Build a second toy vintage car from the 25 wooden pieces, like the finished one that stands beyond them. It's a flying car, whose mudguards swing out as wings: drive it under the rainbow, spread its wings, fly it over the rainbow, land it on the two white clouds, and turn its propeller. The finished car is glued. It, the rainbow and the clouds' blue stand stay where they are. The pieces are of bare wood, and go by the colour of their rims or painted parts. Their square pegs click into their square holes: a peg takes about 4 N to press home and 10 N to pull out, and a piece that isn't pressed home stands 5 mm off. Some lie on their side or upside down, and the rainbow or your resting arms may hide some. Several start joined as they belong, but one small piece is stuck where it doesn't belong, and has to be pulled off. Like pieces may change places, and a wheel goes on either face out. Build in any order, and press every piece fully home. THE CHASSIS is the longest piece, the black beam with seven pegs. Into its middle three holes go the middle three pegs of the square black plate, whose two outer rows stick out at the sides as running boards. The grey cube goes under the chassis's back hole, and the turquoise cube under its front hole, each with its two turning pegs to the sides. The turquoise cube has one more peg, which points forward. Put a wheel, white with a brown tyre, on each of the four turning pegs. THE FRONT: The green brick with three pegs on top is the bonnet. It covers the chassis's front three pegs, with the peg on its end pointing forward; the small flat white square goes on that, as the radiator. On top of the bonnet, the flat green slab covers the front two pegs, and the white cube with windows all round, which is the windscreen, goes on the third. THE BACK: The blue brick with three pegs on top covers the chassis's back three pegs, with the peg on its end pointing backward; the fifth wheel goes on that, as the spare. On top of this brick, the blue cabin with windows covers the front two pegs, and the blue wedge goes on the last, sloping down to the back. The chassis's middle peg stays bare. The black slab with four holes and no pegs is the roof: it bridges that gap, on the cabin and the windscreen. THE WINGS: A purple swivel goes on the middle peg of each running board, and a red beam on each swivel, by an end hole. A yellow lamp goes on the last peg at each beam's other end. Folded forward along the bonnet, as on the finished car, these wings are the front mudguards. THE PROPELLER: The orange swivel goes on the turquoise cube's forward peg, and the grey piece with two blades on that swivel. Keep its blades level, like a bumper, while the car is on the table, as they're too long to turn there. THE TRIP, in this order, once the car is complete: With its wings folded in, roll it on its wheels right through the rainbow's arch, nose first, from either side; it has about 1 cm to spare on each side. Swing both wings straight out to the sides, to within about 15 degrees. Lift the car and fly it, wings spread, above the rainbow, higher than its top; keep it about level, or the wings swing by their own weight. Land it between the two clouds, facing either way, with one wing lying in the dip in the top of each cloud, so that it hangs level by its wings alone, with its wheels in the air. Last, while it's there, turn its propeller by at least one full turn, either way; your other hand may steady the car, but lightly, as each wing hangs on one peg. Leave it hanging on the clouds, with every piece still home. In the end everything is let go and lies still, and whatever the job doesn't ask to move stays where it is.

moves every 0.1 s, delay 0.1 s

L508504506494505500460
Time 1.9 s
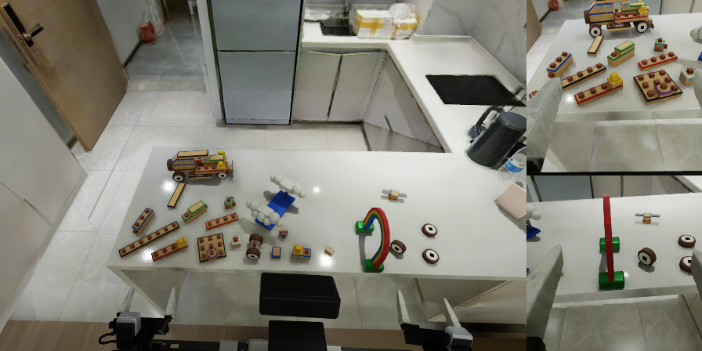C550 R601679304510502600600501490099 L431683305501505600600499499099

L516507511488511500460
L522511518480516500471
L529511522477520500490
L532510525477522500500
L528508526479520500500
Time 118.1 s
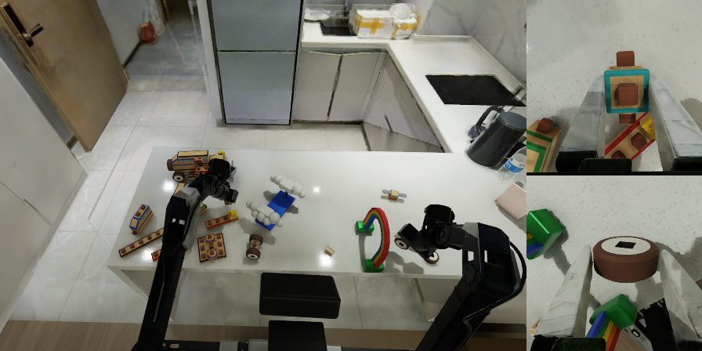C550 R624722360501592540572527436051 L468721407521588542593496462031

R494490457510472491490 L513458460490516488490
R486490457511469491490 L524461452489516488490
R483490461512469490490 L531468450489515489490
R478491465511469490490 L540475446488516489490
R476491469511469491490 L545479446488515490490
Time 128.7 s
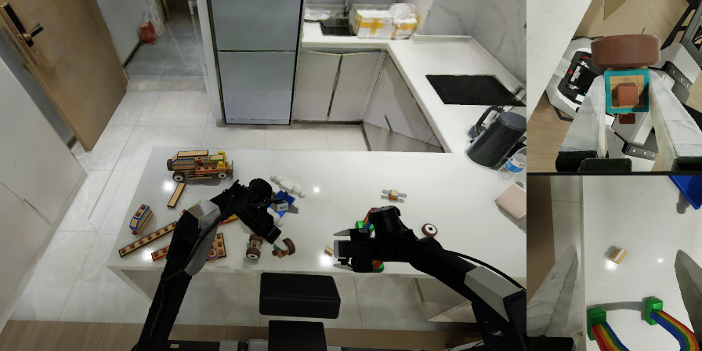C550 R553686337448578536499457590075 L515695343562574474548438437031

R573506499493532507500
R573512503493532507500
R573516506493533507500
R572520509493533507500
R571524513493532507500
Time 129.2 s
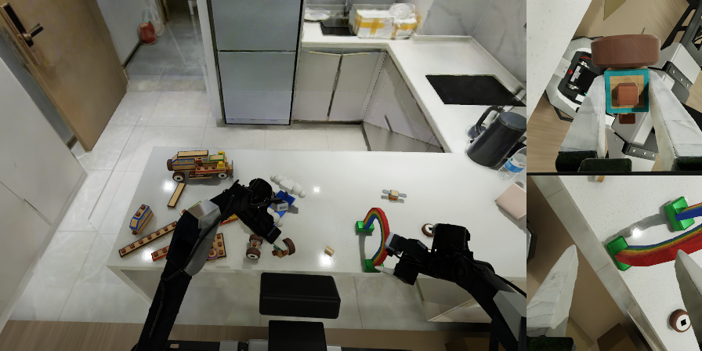C550 R593691336466578553556472578075 L515695343562574474548438437031

R569529516493530507500
R567531517493529506500
R565534519494529506500
R564535521495528506500
R561537523495525505500
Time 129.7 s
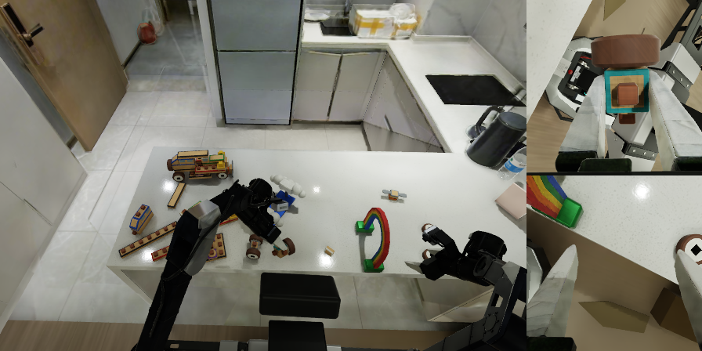C550 R623704341484582555589487545075 L515695343562574474548438437031

R558538524495524504500
R549534524496520504500
R541530522498516503500
R531522518499512502500
R522517515500508501500
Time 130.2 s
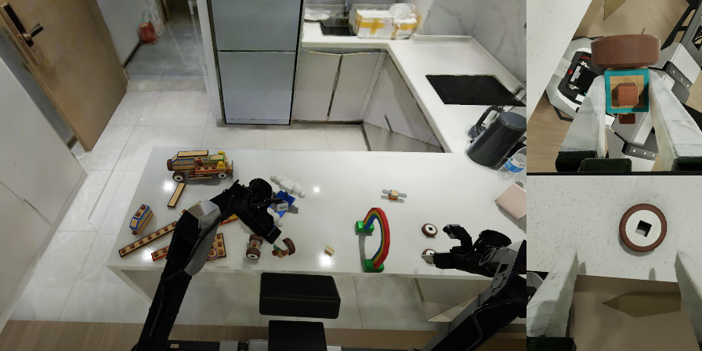C550 R648722349498586551600498507075 L515695343562574474548438437031

R512508510501504500500
R506501507
R503499504
R503498504
R503498504
R503498504
R503498504
R503498503
R502498503
R502499503
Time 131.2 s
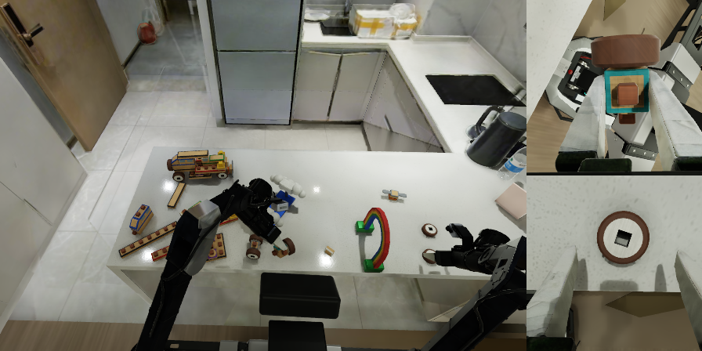C550 R653727352501587550600499500075 L515695343562574474548438437031

R502499503
R501499502
R501499502
R501499502
R501499502
R501499502
R501499502
R501499502
R501500502
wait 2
R499510506
R498521511
R497526510
R495525507
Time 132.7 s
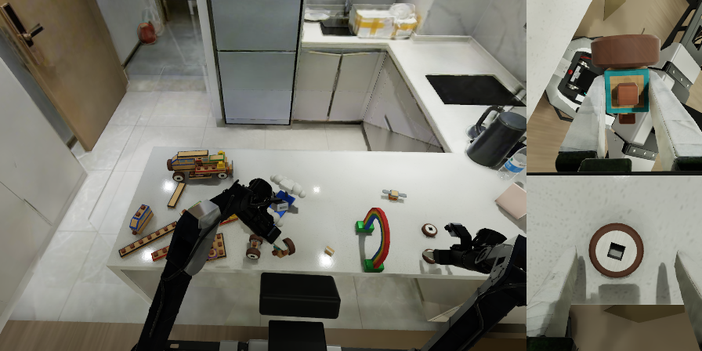C550 R655730355502586552600498499075 L515695343562574474548438437031

R498513504
R498505502
R498500501
R499500501
hold
R498500501
R498499501
R498500501
R499500501
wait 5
R499500501500500500460
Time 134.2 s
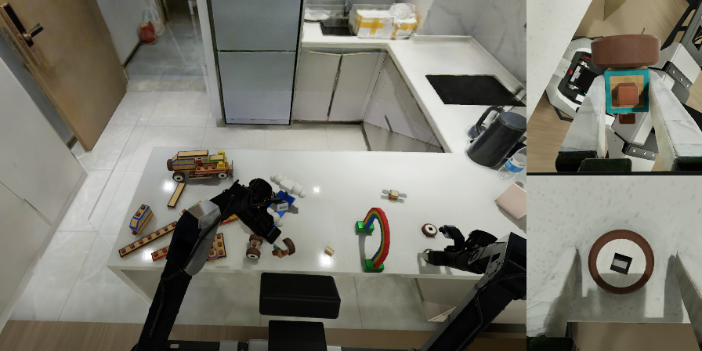C550 R654736357501586551600499499075 L515695343562574474548438437031

R499500500500500500460
R499500500500500500460
R500500500500500500460
R500500500500500500460
R500500500500500500460
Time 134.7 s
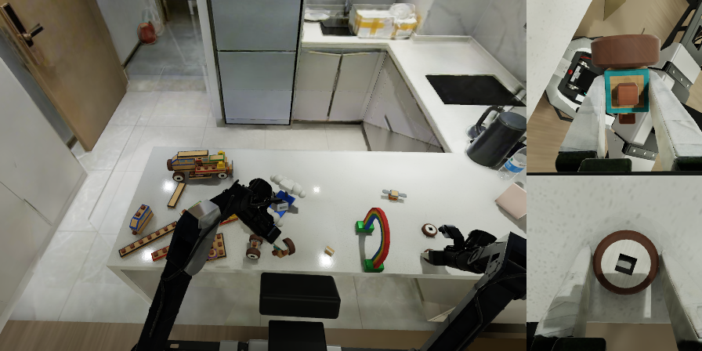C550 R654736357501586551600499499051 L515695343562574474548438437031

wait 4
R500490500
R500480500
R501472502
R503470503
R502481502
